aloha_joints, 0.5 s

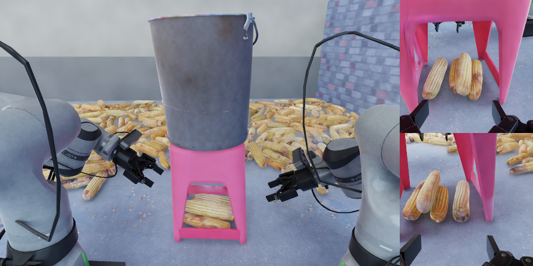R joints 90 -78 -129 -148 -41 167 -85, 422 -204 102, 21 82 -53, 97 -25 -1, 88. L joints -96 -73 117 -138 22 139 102, 412 188 149, -16 -85 -51, -98 19 0, 88. Camera -415 4 617, 94 4 -33, 4 -100 0
[-1.673, -1.279, 2.040, -2.408, 0.379, 2.418, 1.775, 1.00, 1.566, -1.361, -2.248, -2.578, -0.713, 2.921, -1.486, 1.00]

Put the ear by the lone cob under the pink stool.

[-1.679, -1.282, 2.043, -2.405, 0.381, 2.422, 1.774, 1.00, 1.566, -1.361, -2.248, -2.578, -0.713, 2.921, -1.486, 1.00]
